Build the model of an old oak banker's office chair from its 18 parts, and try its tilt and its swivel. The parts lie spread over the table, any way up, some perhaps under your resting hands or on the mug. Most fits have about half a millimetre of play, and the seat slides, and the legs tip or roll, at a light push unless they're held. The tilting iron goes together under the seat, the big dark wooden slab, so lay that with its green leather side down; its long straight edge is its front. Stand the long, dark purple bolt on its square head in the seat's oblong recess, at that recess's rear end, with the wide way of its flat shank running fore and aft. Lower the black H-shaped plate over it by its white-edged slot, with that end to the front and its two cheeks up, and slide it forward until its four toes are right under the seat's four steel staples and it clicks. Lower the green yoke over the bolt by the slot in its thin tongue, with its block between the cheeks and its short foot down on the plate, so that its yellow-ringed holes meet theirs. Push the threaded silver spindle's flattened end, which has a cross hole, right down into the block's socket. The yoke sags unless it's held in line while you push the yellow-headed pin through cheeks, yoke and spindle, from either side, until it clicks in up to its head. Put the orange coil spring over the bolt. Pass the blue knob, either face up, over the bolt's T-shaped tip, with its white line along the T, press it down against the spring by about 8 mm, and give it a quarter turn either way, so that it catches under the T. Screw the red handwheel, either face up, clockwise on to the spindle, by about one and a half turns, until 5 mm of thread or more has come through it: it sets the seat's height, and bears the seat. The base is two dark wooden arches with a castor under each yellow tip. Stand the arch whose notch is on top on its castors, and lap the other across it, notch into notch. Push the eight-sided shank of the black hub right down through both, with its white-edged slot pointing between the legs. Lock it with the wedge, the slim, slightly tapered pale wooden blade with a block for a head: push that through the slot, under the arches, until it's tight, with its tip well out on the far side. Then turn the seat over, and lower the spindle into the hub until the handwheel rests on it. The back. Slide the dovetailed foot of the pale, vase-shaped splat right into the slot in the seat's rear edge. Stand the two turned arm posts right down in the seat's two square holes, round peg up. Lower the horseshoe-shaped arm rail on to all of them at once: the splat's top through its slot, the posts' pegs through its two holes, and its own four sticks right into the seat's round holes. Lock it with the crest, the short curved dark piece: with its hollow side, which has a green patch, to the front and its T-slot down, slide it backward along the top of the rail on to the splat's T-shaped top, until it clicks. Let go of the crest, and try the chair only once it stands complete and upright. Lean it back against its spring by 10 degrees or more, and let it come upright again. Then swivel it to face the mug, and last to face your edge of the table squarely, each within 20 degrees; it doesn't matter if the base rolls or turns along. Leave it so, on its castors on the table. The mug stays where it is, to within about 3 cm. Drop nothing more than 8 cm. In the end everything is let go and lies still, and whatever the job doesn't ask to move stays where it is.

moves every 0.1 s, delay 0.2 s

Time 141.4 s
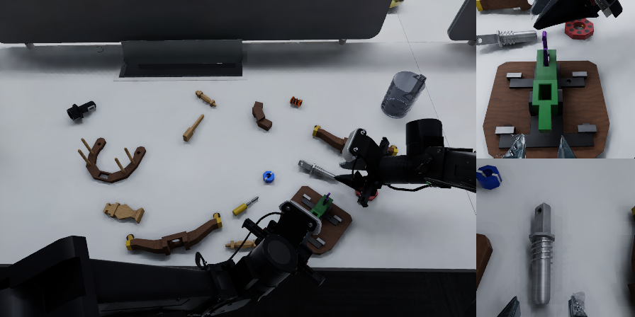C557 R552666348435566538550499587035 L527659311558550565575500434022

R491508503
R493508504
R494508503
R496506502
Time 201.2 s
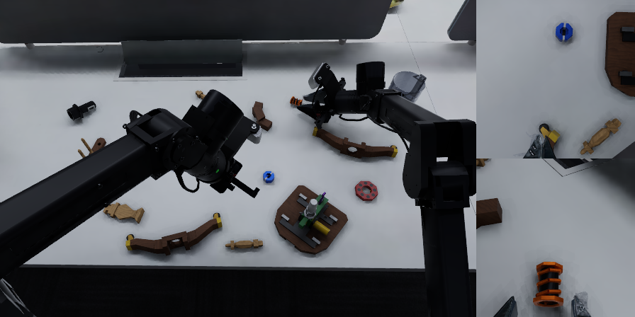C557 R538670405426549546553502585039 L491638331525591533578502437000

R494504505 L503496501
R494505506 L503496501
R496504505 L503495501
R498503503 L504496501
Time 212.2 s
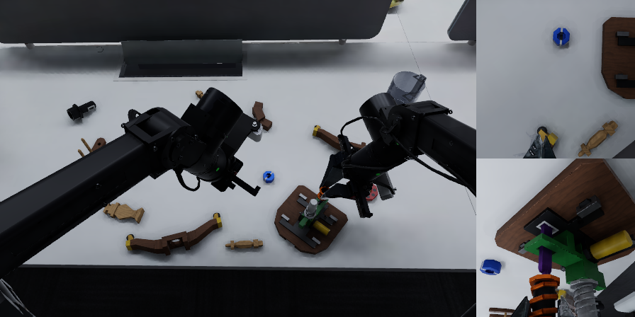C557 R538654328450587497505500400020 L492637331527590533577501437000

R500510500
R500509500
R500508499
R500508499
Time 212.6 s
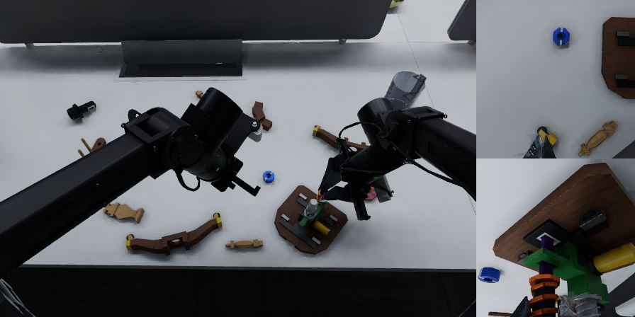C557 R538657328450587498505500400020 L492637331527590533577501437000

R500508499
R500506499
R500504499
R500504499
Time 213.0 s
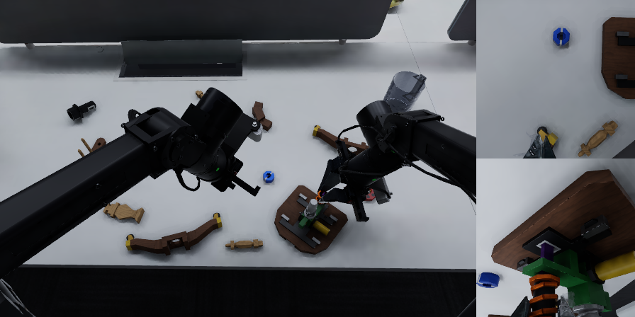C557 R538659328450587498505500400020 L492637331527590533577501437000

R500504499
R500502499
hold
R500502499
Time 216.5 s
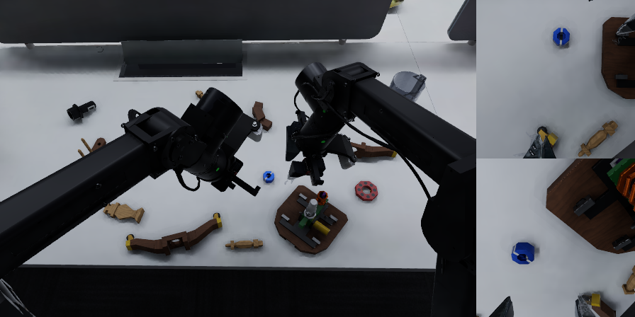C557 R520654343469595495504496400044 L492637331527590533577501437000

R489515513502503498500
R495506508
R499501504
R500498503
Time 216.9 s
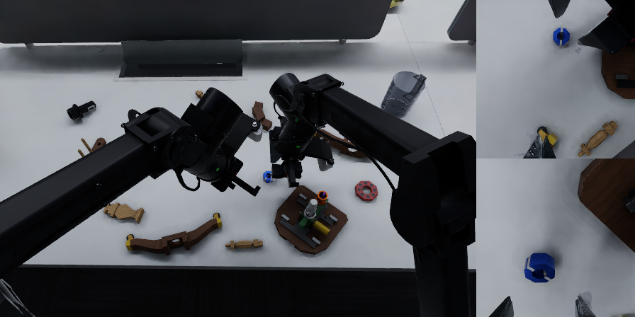C557 R514663347473596498501498400044 L492637331527590533577501437000

R500498502
R501498502
R501499502
R501499502
R501498502
R501499502
R501499502
R501499502
R501498502
R501498502
R498506502
R496512502
R496513502
R497512501
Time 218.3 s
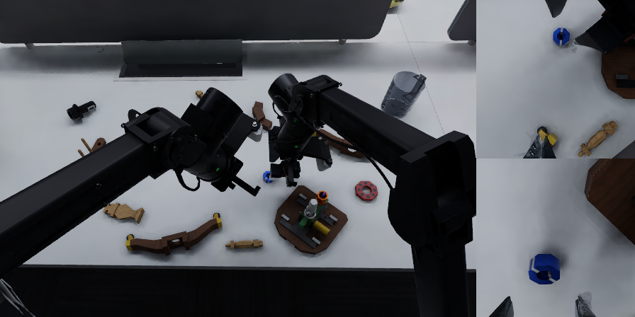C557 R513664348473596499500499400044 L492637331527590533577501437000

R498509502
R498509501
R498507501
R498507501
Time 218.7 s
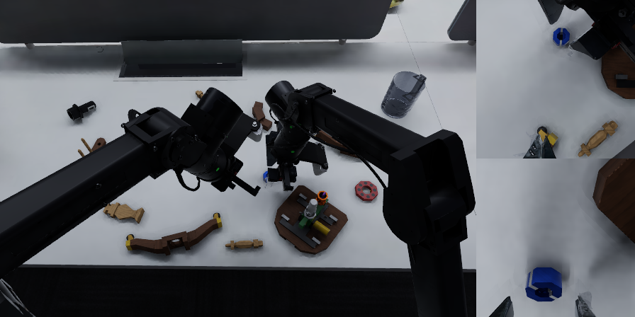C557 R512668348473596499500498400044 L492637331527590533577501437000

R498507501
R498508501
R498507501
R499504500
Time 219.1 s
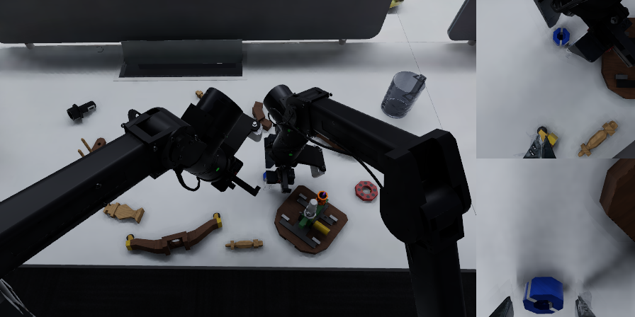C557 R512671348473596499500499400044 L492637331527590533577501437000

hold
hold
hold
R500499501501500499460
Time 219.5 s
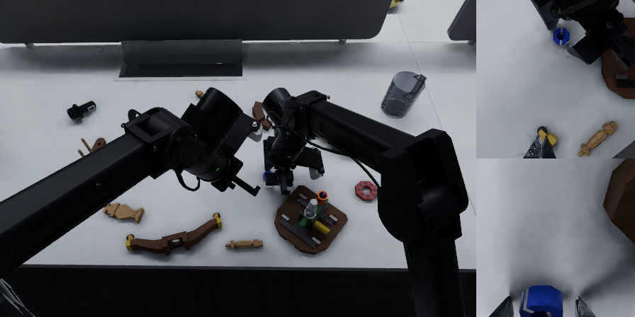C557 R511672348473596498500498400044 L492637331527590533577501437000

R500499501501500499460
R500499501500500500470
R500499501500500500475
R500499500500500500475
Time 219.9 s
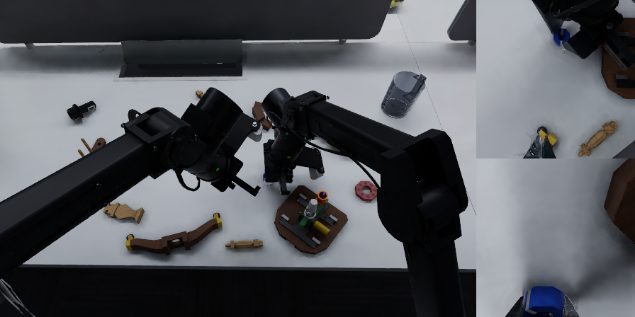C557 R511672348474597499500499400026 L492637331527590533577501437000

R500500500500500500475
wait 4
R500490499
R500480499
R505467495
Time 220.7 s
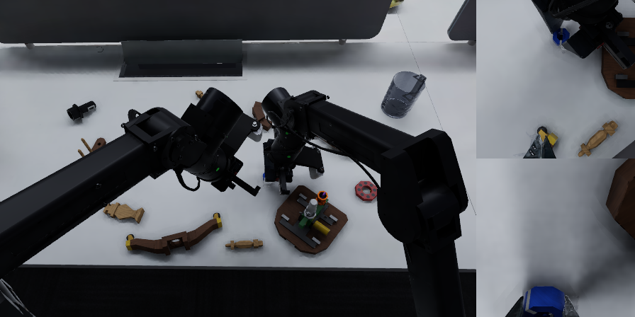C557 R511672349474597499500499400026 L492637331527590533577501437000

R510457491501499500490
R526453480500497500490
R539453470500496500490
R547462463499497500490
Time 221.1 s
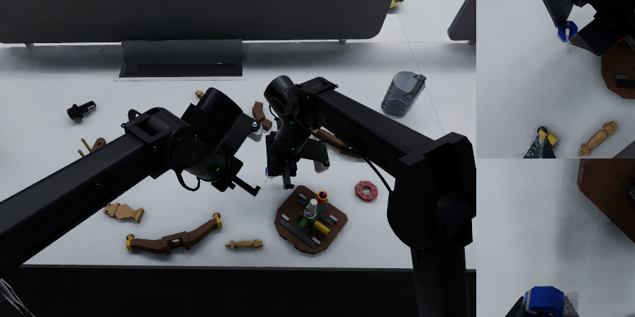C557 R513661346474597499501499400026 L492637331527590533577501437000

R546471461500496500490
R538487466500497501490
R532498471
R518508484
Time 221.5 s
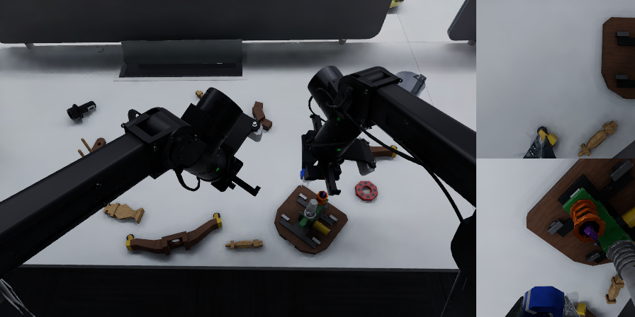C557 R531648334475597498503499400026 L492637331527590533577501437000

R508512493
R501508499
hold
R499497502
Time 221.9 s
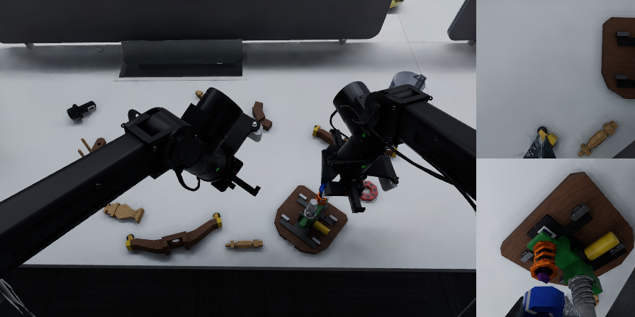C557 R538651328475597497504498400026 L492637331527590533577501437000

R499497501
R499498500
R499498500
R499498500
R499498500
R499498500
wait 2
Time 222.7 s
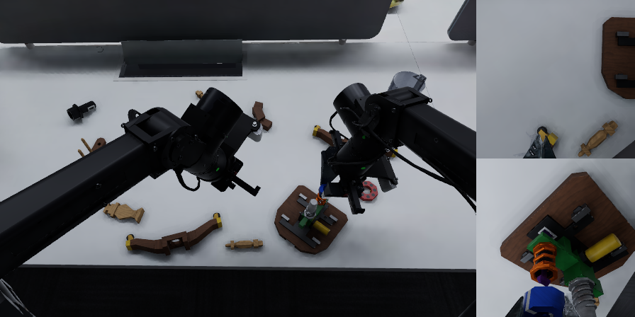C557 R538651328475597498504499400026 L492637331527590533577501437000

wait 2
R500502500
R500505500500499501490
R499506501
R499504501
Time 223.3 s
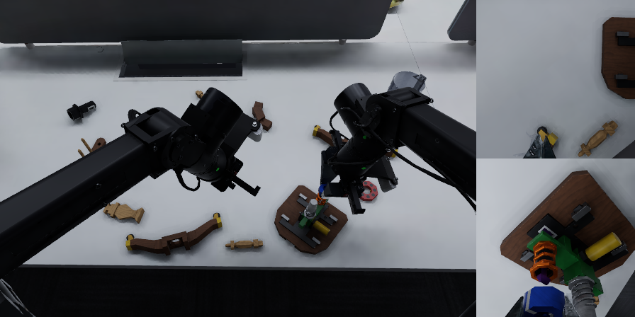C557 R538651328474596498505499400026 L492637331527590533577501437000

R500502500
R500502500
hold
hold
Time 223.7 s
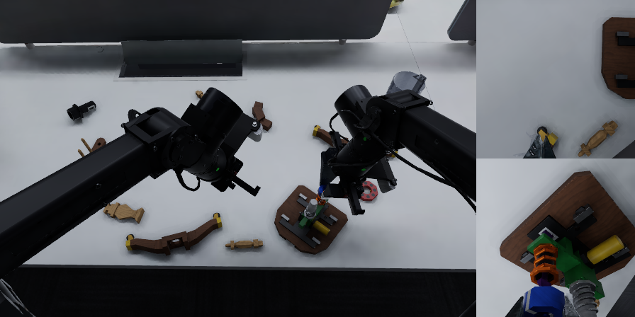C557 R538652328473596499505500400026 L492637331527590533577501437000

R500503500
R500506500
R500507500
R500507500
R500507500
R500507500
R500507500
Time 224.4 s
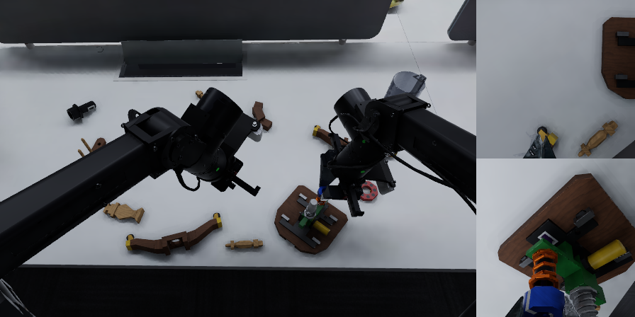C557 R538654328473596499505500400026 L492637331527590533577501437000

R500507500
R500507500
R500507500
R500508500
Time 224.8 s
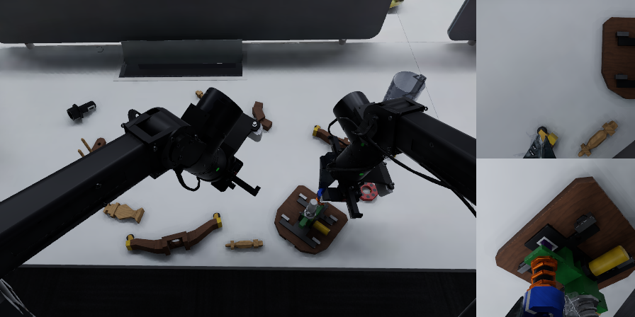C557 R538656328473596499505500400026 L492637331527590533577501437000

R499508500
R499507500
R500505500
R500504500
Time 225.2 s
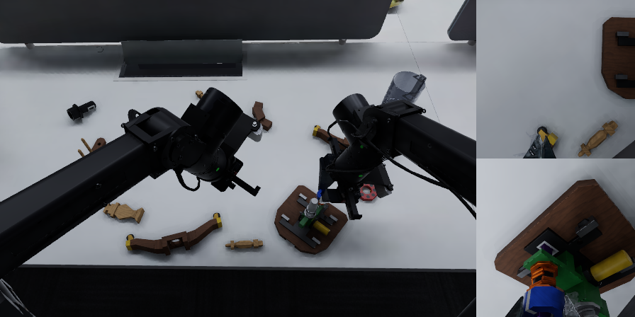C557 R538657328473596499505500400026 L492637331527590533577501437000

R500503500
R500503500
R500503499
R500503499
R500503500
R500503499
R500503499
R500503499
R500503499
R500503500
R500502500
R500502499
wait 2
R500501500500492500490
R500501499500485500490
R500501499500473500490
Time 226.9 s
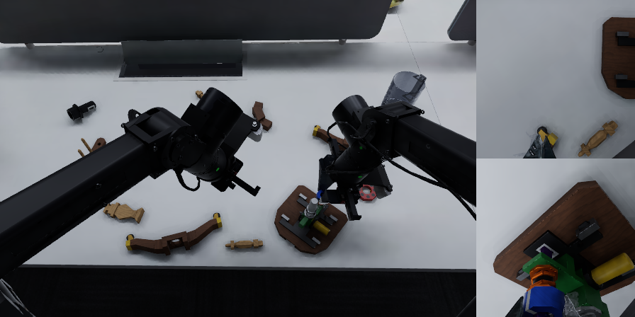C557 R538658328473596498507500400026 L492637331527590533577501437000

R500501498500465500490
R501501498500460499490
R502501498500459499490
R503500498501458499490
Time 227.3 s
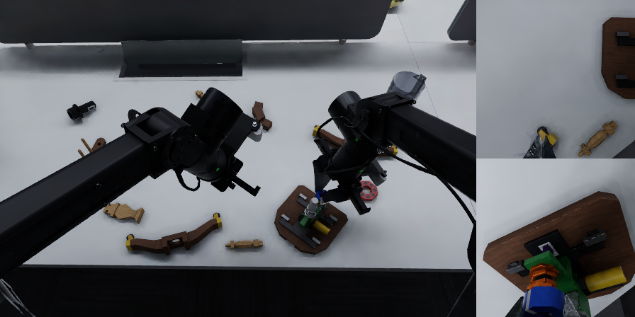C557 R537658328474596489539500408026 L492637331527590533577501437000

R503500498501458498490
R502501498501458498490
R502501498501458499490
R502501499501461499490
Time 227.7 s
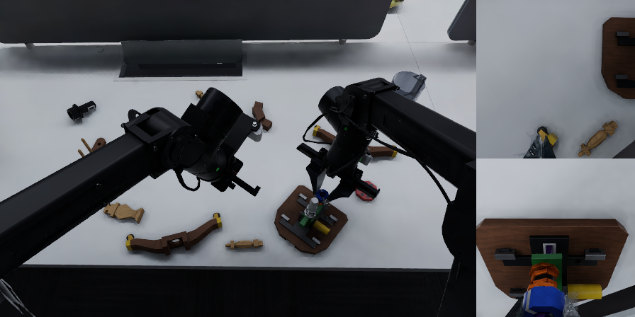C557 R538658327482596478578500438026 L492637331527590533577501437000

R502500499500464499490
R501500500500472500490
R501500500500479500490
R501498501500488500490
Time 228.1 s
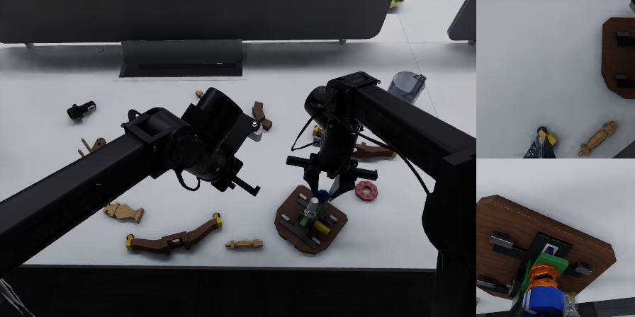C557 R539658327495596473598500479026 L492637331527590533577501437000

R501496501500495500490
R501497501
hold
hold
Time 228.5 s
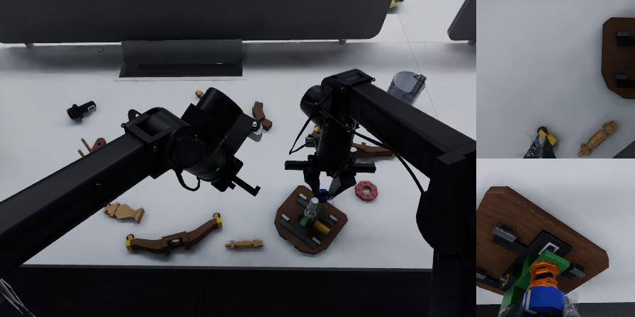C557 R539657327498596472600500492026 L492637331527590533577501437000

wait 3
R500500500501499499514
R500500500501499500512
R500500500500500500510
hold
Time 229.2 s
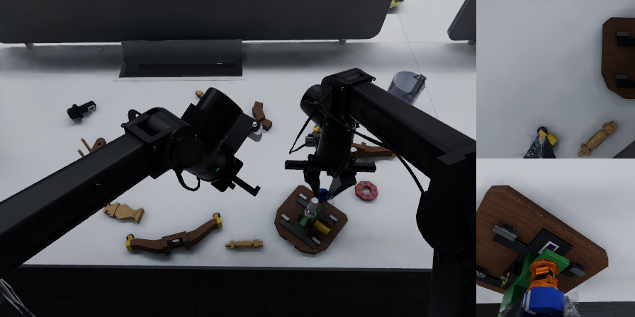C557 R539657327498596473600500493031 L492637331527590533577501437000

R500498499
R500498498
R501490500
R502482502
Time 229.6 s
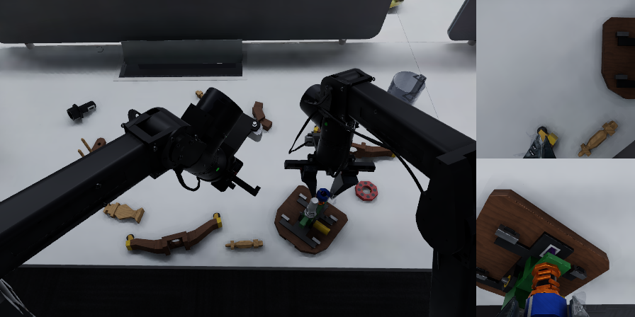C557 R539657328498596473600500493036 L492637331527590533577501437000

R502475504500500500530
R502473504499499500530
R509478508502491501519
R515484510505484503500
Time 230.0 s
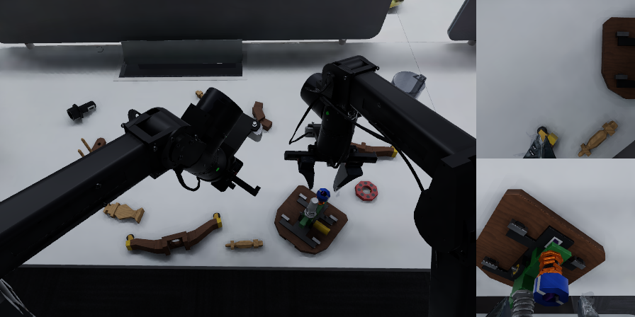C557 R538651330497597474600501493055 L492637331527590533577501437000

R530502512510472504500
R541515513514462506500
R547525513516460504500
R546530513516461502500
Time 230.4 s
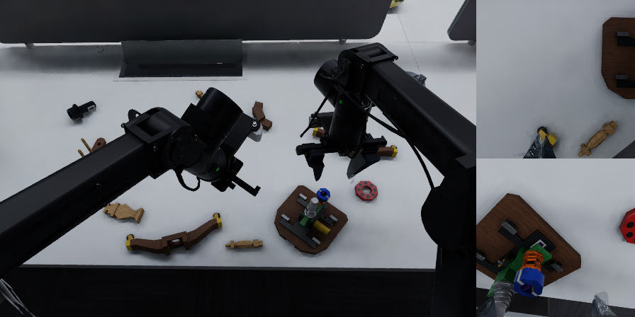C557 R546649334497598480598506517066 L492637331527590533577501437000

R538526510513469500500
R532520508511476499500
R523511506508485499500
R518506504505490499500
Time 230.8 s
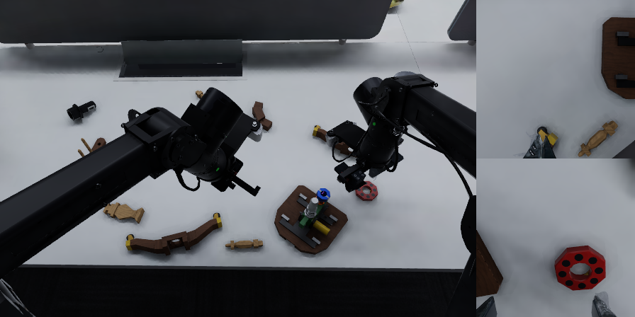C557 R562660337499600494583504556066 L492637331527590533577501437000

R509501503503495500500
R503499501
R500497500
R500497500
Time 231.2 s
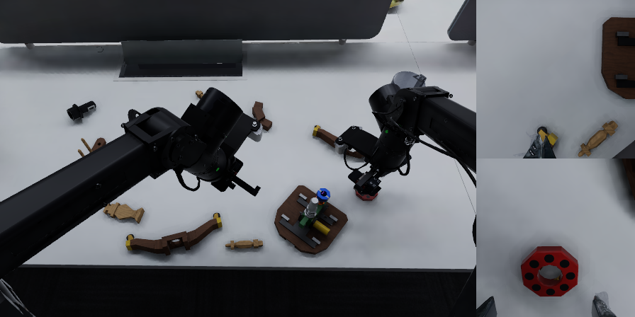C557 R568664338500600499576501565066 L492637331527590533577501437000

R500497500
R500497500
R500497500
R500497500
R500497500
R500497500
R499498500
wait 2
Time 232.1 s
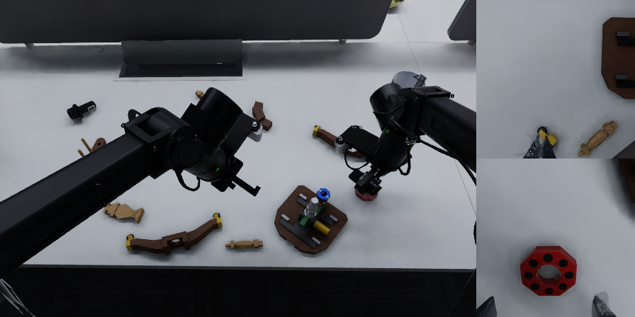C557 R568663338500600500576500565066 L492637331527590533577501437000

hold
R501507499
R502513499501499500500
R501513500
R501511502
R500510502
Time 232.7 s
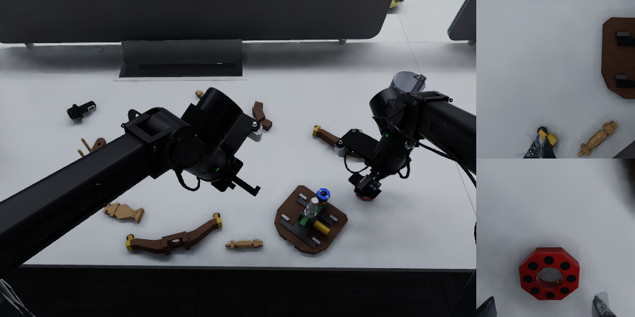C557 R568666338500600500575500566066 L492637331527590533577501437000

R500511501
R501510501
R500509501
R500509500
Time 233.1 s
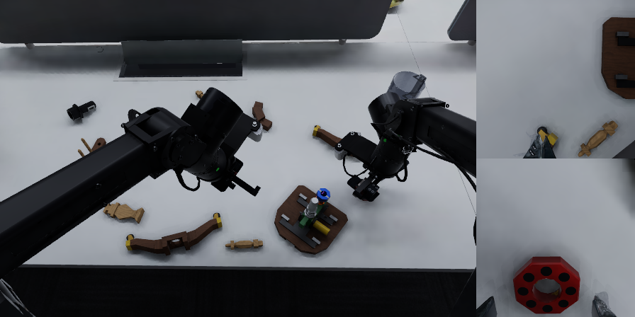C557 R568669338500600502575499566066 L492637331527590533577501437000

R500510500
R500509500
R500506500
R500504500
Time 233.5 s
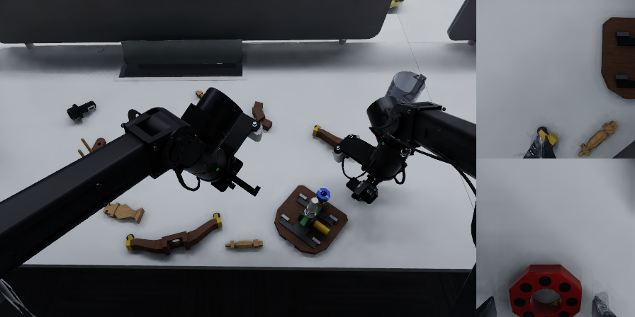C557 R568671338500600502575499566066 L492637331527590533577501437000

R500503500
R500503500
R500503500
R500503500
R500503500
R500502500
hold
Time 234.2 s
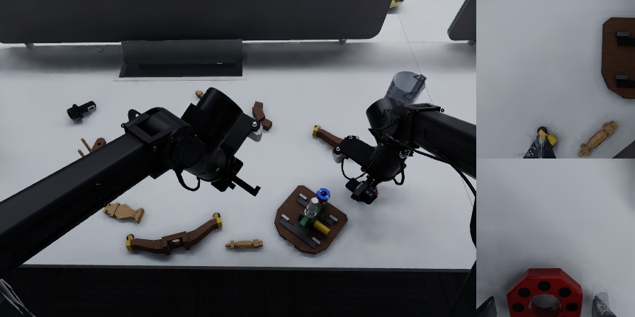C557 R568672338500600502575499566066 L492637331527590533577501437000

R500501500500500500460
R500501500500500500460
R500501500500500500460
R500501499500500500460
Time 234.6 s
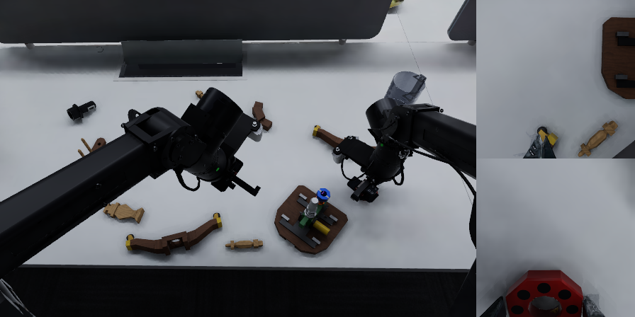C557 R568672338500600502575499566051 L492637331527590533577501437000

R500501499500500500460
R500501499500500500460
hold
hold
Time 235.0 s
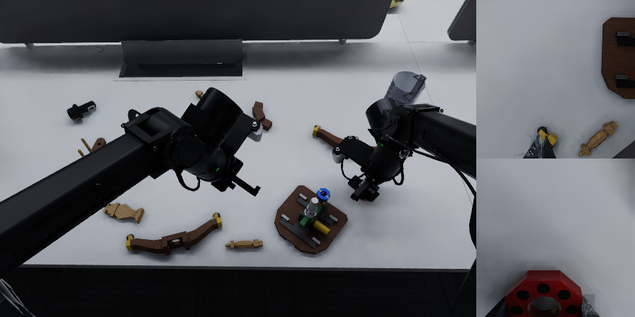C557 R568672338500600502575499566048 L492637331527590533577501437000

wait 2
R500491499 L490506498498499502500
R500482499 L481511497497498504500
R498468498500492500490 L465521494492494510500
R495457499501484500490 L456527491489491514500
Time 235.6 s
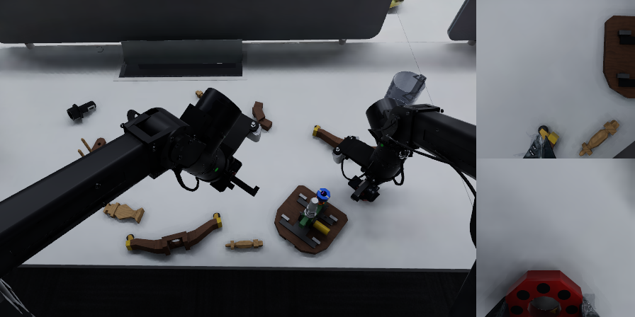C557 R568671338500600501575499566048 L490639331525591533578501438000

R486451493500467500490 L454528491488491515500
R477448488499454499490 L458527491488492514500
R471452484499445499490 L469520493492495509500
R470457482499443499490 L477515494495497506500
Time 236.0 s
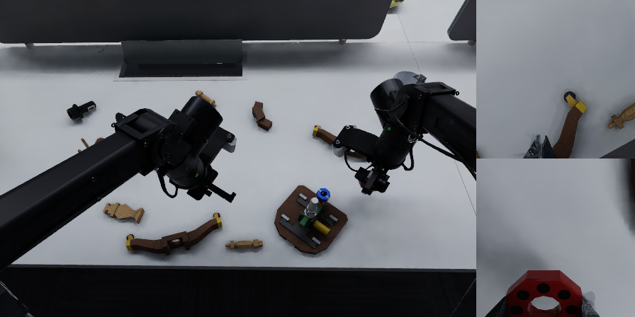C557 R566657337499600502555499583048 L476647328510597523583505445000

R471464482499443498490 L488508496498499503500
R470468482500442498490 L494502498
R471474483500442498490 L498500499
R471477483500442499490 L498500499
